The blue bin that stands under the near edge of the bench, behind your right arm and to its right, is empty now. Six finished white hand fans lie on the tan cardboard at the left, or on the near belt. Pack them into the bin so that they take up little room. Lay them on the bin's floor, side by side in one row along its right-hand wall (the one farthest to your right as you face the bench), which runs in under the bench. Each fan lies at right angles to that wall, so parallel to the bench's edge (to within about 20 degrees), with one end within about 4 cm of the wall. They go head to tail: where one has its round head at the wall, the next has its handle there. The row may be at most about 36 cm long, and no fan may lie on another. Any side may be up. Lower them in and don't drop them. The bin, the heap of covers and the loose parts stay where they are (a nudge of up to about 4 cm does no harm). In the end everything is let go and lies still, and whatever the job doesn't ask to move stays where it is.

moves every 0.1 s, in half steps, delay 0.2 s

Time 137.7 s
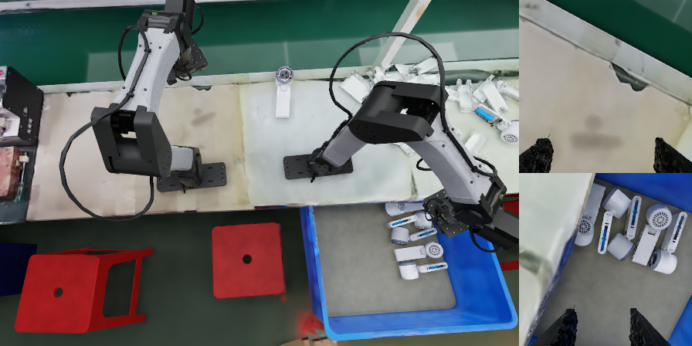C574 R617696287528595511547497412035 L448677377484595527585499553064

R467494595509486505500 L422494457496488500500
R467496595509488507500 L427494454496488500500
R465496593509490507500 L429496452496488500500
R463498593507490509500 L433496448496488498500
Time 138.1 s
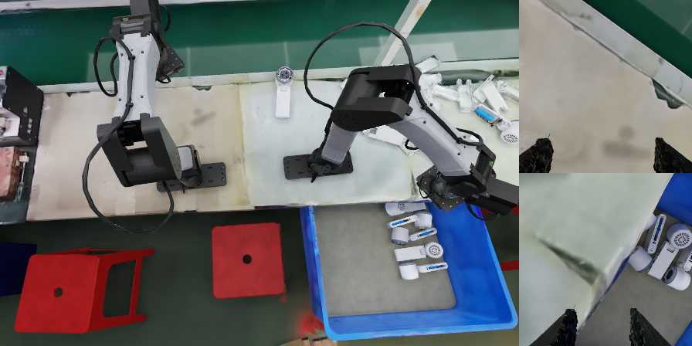C574 R614693302528595515558496419035 L433675371481595525577499564064

R464498591507492509500 L438494445496490498500
R462498588507492511500 L440494441496490498500
R460500584505494511500 L444494439498490498500
R459500582503494510500 L447492438498490498500
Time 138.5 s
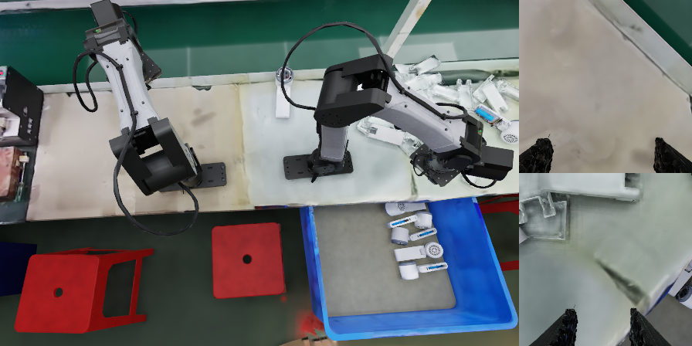C574 R611690318527594519567496426035 L420673363477595521568500573064

R457502578501494510500 L449492438498492498500
R456502573499494510500 L449490438500492498500
R454504569499496512500 L448488440500492498500
R452506567497496512500 L446484442502492500500
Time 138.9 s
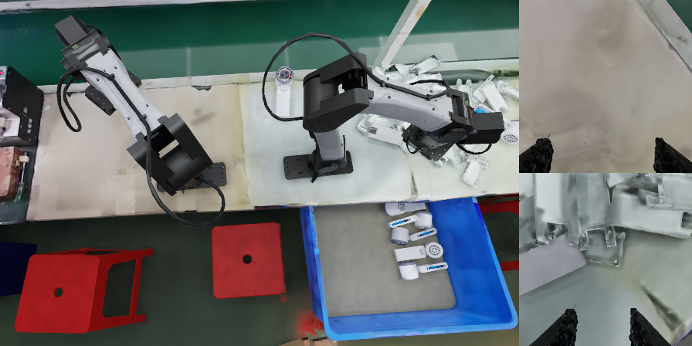C574 R606688333525594524575497434035 L410673352475595517559501581064

R451506563497496510500 L446480446504494500500
R447508560495498509500 L441474449504494502500
R447508558495498509500 L437474451504494502500
R445508556495498508500 L437478453504494502500
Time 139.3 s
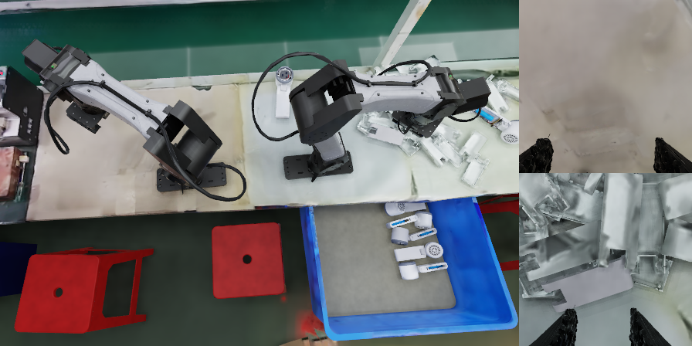C574 R599686347521594527582499443035 L401671340473595514549501587064

R444510552495498508500 L435480450504492500500
R442510550493498505500 L433478450506492503500
R441512546493498505500 L449480468506496503500
R439514543493500505500 L467484486506502503500
